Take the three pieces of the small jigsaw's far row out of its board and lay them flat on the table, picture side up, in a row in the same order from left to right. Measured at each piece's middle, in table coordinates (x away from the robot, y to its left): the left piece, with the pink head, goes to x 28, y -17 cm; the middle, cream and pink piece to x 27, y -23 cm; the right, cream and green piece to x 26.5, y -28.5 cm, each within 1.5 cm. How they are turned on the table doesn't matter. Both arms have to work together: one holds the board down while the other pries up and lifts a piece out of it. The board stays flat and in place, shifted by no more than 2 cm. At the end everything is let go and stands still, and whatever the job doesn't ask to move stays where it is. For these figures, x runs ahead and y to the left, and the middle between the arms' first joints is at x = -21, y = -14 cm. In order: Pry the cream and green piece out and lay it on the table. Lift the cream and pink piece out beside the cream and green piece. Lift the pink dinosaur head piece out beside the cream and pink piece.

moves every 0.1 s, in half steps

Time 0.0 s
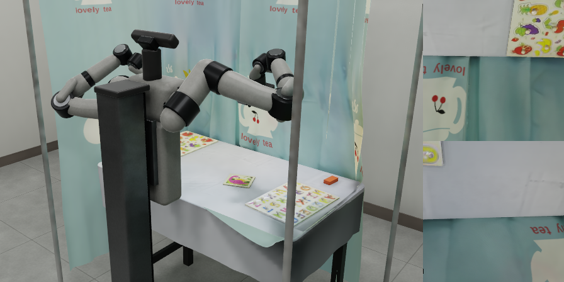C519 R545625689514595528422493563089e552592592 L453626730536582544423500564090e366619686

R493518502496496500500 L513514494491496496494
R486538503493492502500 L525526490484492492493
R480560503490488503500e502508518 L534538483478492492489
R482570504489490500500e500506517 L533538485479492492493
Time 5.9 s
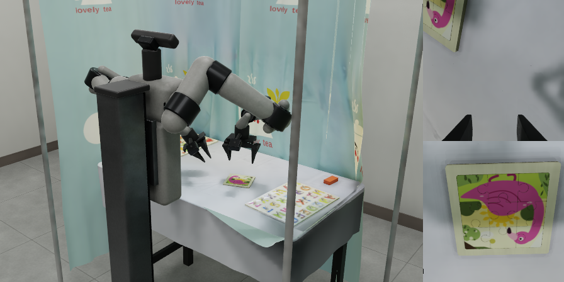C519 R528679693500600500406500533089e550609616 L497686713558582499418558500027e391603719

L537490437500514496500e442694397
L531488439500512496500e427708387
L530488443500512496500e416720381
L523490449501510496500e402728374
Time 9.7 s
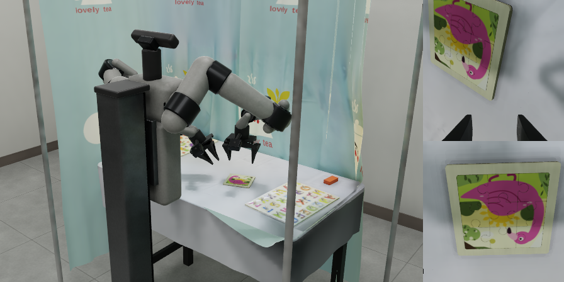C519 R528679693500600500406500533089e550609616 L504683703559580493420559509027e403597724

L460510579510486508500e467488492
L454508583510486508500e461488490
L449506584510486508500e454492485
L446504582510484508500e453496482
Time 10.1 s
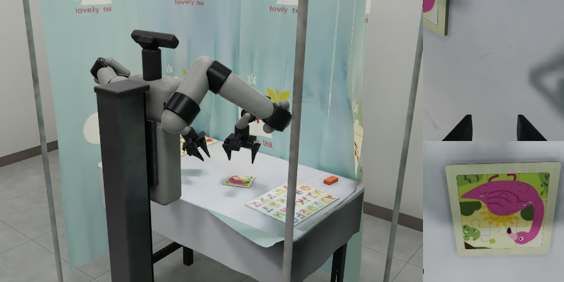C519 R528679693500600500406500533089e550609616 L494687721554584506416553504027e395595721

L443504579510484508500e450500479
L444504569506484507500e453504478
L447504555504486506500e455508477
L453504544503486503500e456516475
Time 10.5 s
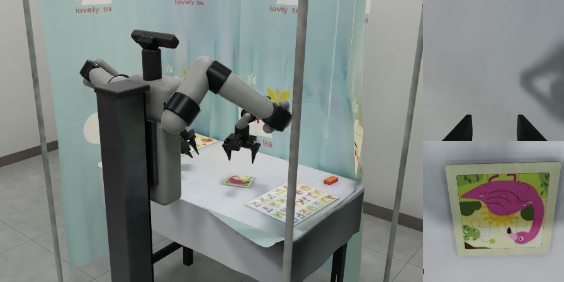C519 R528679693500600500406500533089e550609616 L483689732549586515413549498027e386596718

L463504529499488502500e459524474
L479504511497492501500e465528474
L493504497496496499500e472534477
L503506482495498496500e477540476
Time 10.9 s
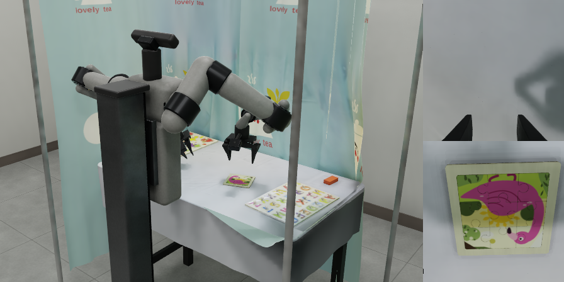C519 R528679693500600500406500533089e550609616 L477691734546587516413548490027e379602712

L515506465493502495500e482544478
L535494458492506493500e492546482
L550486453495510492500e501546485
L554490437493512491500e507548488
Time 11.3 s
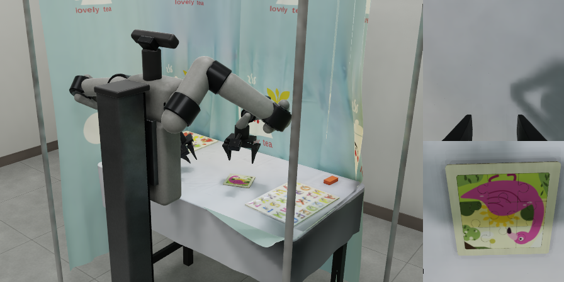C519 R528679693500600500406500533089e550609616 L481692727549586511414550490027e377610709

L562486427493516491500e512548492
L565478428495518490500e519544494
L564474426497518490500e522538498
L557474427499520491500e524534498
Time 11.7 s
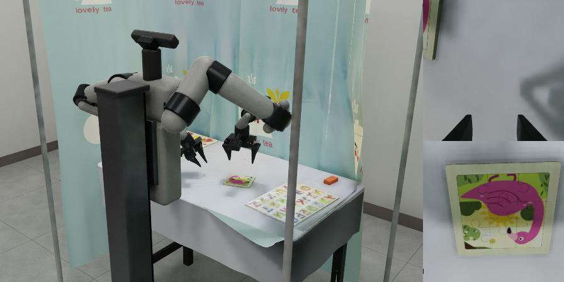C519 R528679693500600500406500533089e550609616 L494689710556583501417556497027e381619708

L554472431499520491500e523530500
L548472435499518491500e523526500
L540474438500518494500e523522502
L532478450501516496500e520516503
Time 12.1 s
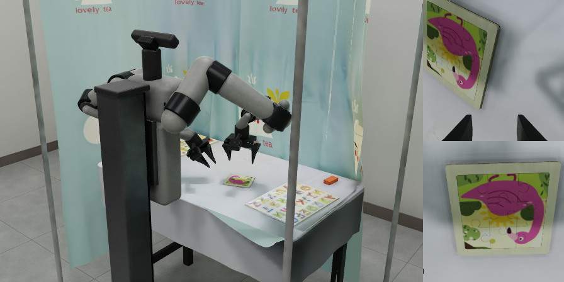C519 R528679693500600500406500533089e550609616 L502685698560580494420560506027e385623708

L523482462501512496500e515512501
L514490475501508498500e508508501
L505496487e504504500
L503500493
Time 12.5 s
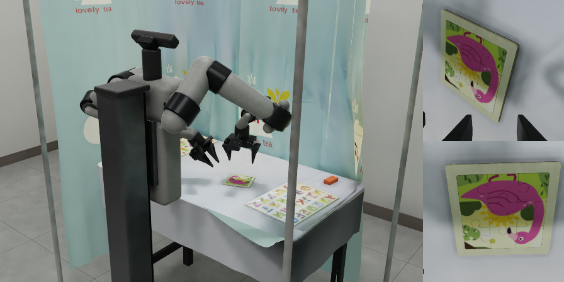C519 R528679693500600500406500533089e550609616 L504683695561579493422562508027e386624708

L500502494
L499502491
L499502491
L498502493
L500502496
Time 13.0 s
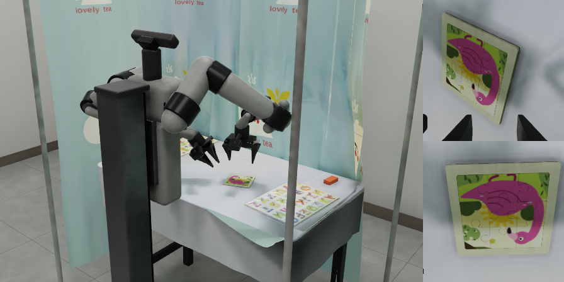C519 R528679693500600500406500533089e550609616 L505682694561579492422561509027e387625708

hold
hold
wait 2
R506512507504500501487 L510508495500500500473
R511522515507500503487 L522514491500500500473
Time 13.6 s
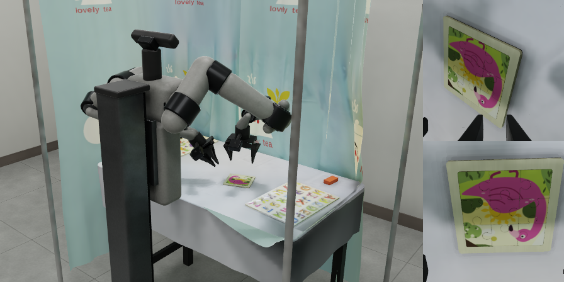C519 R530680694500600502406500534079e550610616 L506683693561579492422561510007e388626708

R518536522509498504479 L532524489498500499486
R514546526511494504487 L534528489e535526503
R509550527513494505479 L531534490e537520505
R506550524512496507487 L530530500
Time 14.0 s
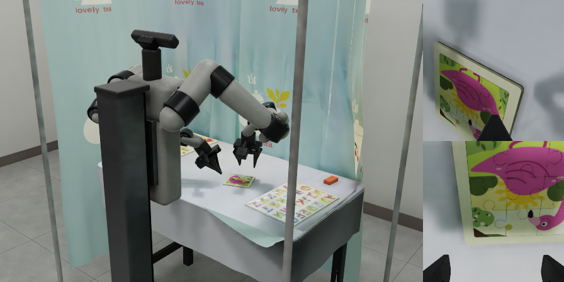C519 R535686699500600510405497532056e548618616 L510690689559580489420560510000e393632707

R498536512507496505493 L526512510504496495500
R496532509505496504487 L516518502
R498528512507496503487 L511528500e516508502
R498526510507498503492 L509530499e516504504
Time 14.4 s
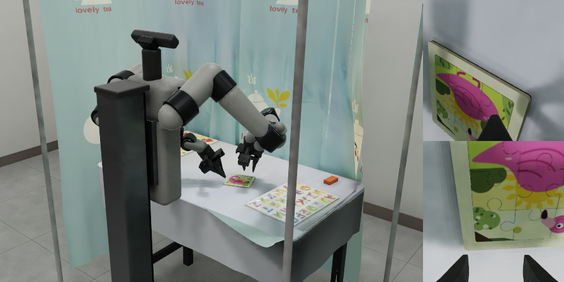C519 R537692702499599516405494531033e546625617 L514694690560579491421561511000e396635707

R493526502505496504487 L506520502
R490522503505496504487 L510510512
R490514503503498503493e499500502 L507510511
R489510502e503492503 L504512508
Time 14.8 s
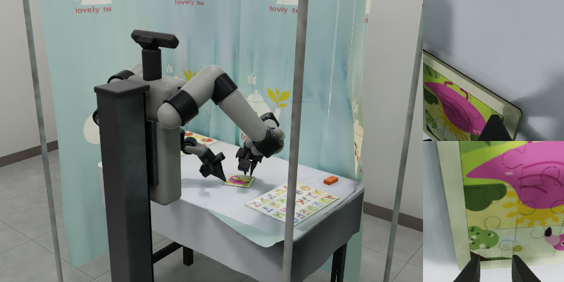C519 R535698702496598518405490530019e544629616 L514698689560580491421561511000e398636707

R497508503 L502510505
R508508501 L502510505
R501508503 L500508504
R499504504 L503506503
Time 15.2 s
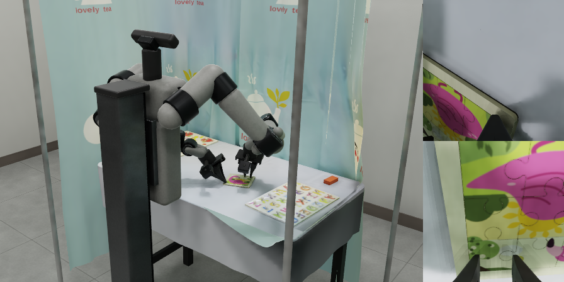C519 R536699702497598518405492529019e544629616 L514700690560579491421561510000e398637706

R500502504 L503506503e504494506
R496500505e503490503 L501506503e506494507
R497500503e505488504 L499506504
L500506506
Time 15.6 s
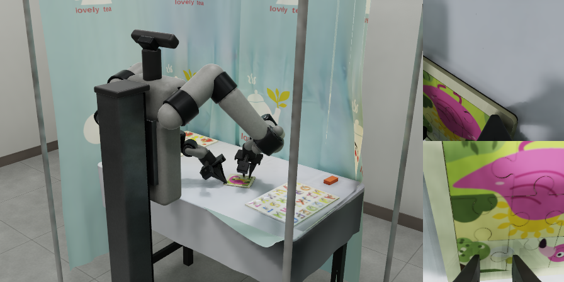C519 R535699702496598518405490530019e544628616 L515700690561579491422561512000e399636707

R504498501 L498506506
L498506506
L498506506
L498506506
L498504506
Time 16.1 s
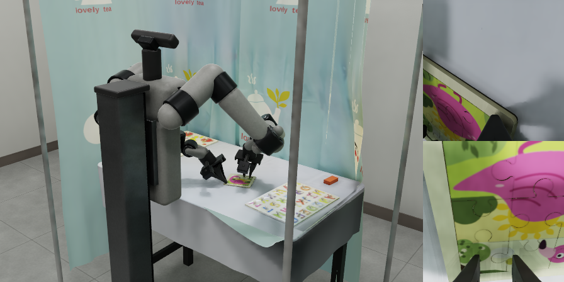C519 R535699702496598518405491530019e544628616 L515700690561579491422562511000e399636707

L498504506
L499504504
hold
hold
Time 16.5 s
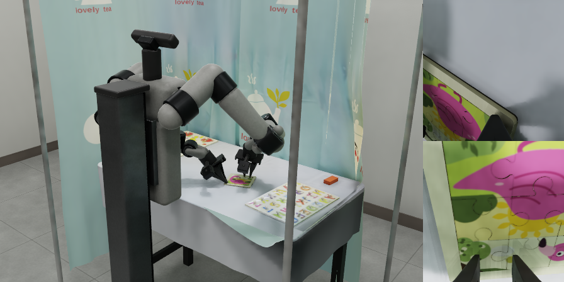C519 R536699702496598519405491530019e544628616 L515700690562578491422562510000e399636707

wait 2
R504504501 L498502499
R507506503500498500500 L498504499
R504508501 L496506499
R497506501 L495508496
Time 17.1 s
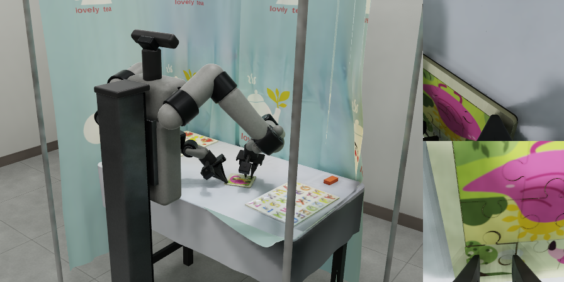C519 R537700703496598519405491529019e544628617 L516700690562578492423563510000e399636707

R494506500 L495508496
R492504499 L495508496
R490502503 L495508496
R489502502e502492505 L495508496
R490494503e505488504 L493508495
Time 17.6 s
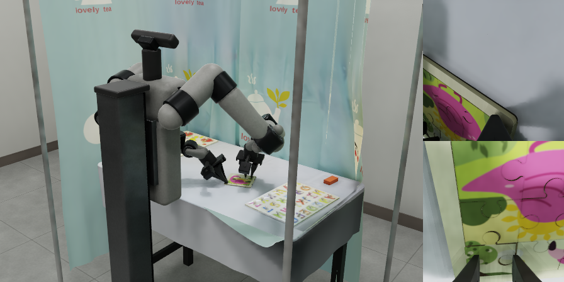C519 R537700703497598519405492529020e544627617 L516700690562578492423563510000e399636707

R491490501 L493508495
R494490500 L493508495
R499490497 L493508495
R499490497 L493506495
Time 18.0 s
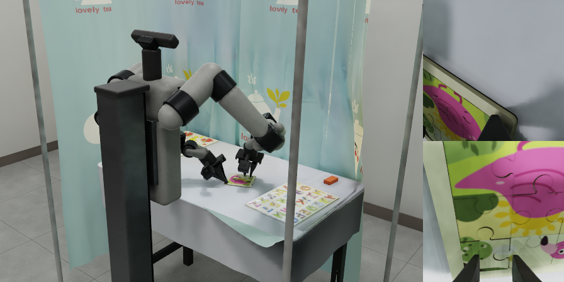C519 R536699703496598518405491530020e545626617 L516700690563578492423563510000e399636707

R496492499500498500534 L493508495
R494496500500498500534 L495506496
R494498500500498500521 L495506496
R494500498 L493508495
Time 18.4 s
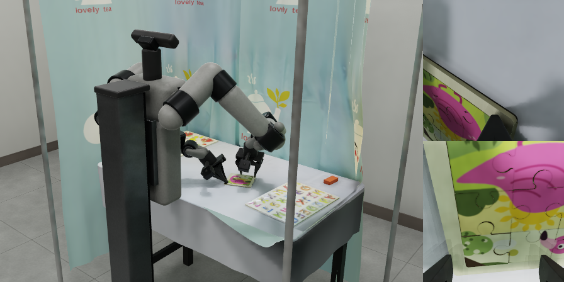C519 R536698703496598519405491529053e545625617 L516700690563578492423563510000e399636707

R494500498 L493506495
R496500499 L493506495
L493506495
R498504499 L493508495
R496506499 L493508495
R498506499 L493506495
R498506499 L495506496
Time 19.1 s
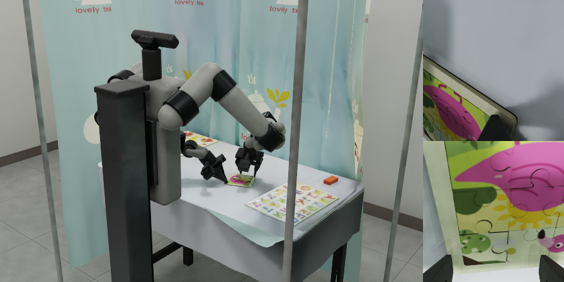C519 R536698703497598519405491529053e545625617 L516700690563578492423563510000e399636707

R498510499 L493508495
R498510499 L493506495
R497508501 L493506495e502494505
R495506502 L493508495e502492505
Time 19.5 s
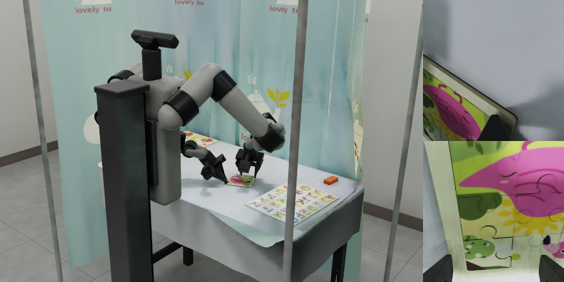C519 R536699703497598519405492529053e545626617 L516700690563578492423563510000e400636707

R495506502 L495506496
R497506501 L493506495
R497504503 L493508495
R497502503 L493508495
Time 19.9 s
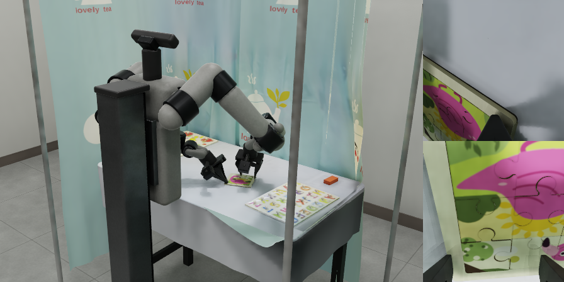C519 R536699703497598519405492529053e545626617 L516700690563578492423563511000e400636707

R497502503 L493506495
L493508495
L493508495
L493506495
L493506495
L493508495
L493508495
R501496498 L493508495
R500492500 L493512495
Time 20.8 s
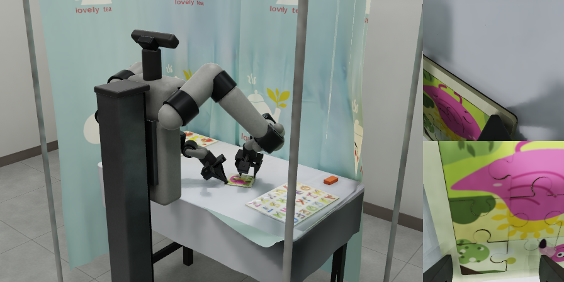C519 R536699703497598519405491529053e545626617 L516700690563577492423563510000e400636707

R502490501500498500467 L491512495
R504488501500496500467 L491514495
R504492500500496500480 L489516494
R507494503 L489518494
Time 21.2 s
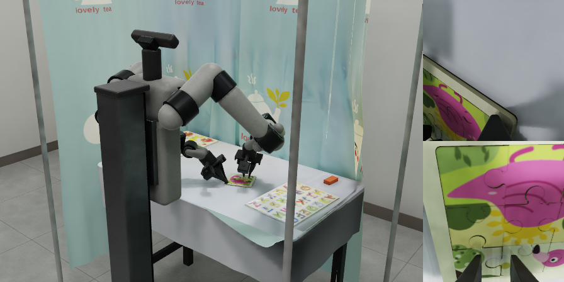C519 R535699702495598518404490527018e545626617 L516700690563577492424564510000e400636707

R511496506 L489518494
R507496505 L488518493
R505496504e505488504 L488518493
R505498504e505488504 L488518493
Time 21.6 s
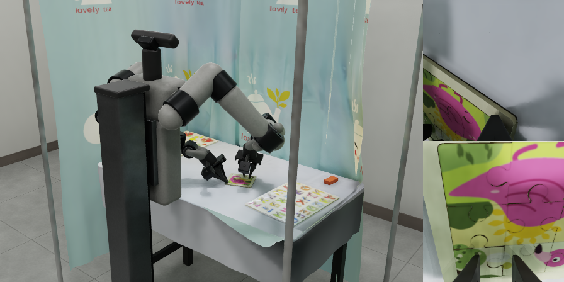C519 R535700703494598518404490526020e545626618 L516700690564577492424564510000e400636707

R509496505 L488518493
R509496505 L488518493
R505496504 L488518493
R507496505 L488518493
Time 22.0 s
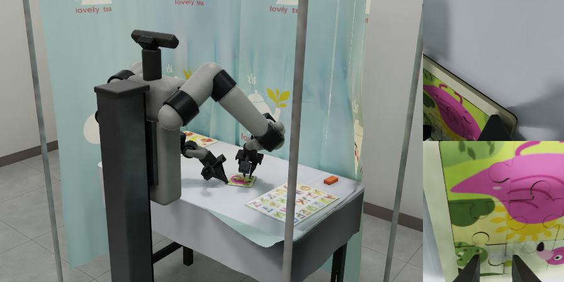C519 R536700703495598518404490526020e545625618 L516700690564577492424564510000e400636707

R504496501 L488518493
R502498501 L488518493
L488518493
L488518493
L488518493
R506502500 L486518493
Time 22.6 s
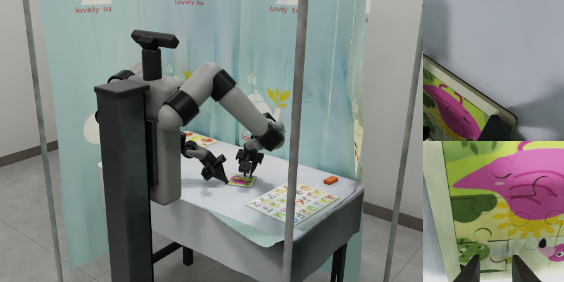C519 R536699703495598519404491527020e545625618 L516700690564577492424564510000e400636707

R508506501 L484520492
R507506503 L482522491
R502508501 L481522493498500506500
R496506500 L481522493498500506500
